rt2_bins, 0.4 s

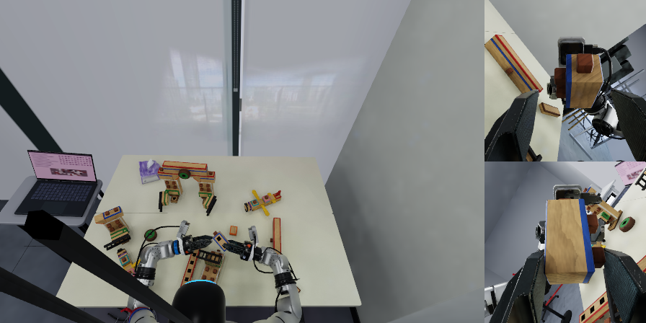R 302 -41 166, 25 95 19, 59 1 -81, 43. L 315 19 175, 18 -98 8, -60 -4 80, 61. Camera -62 -68 1000, 68 -4 -73, -3 -100 2

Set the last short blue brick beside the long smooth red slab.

0 128 128 127 128 128 128 255 130 117 131 128 128 125 65
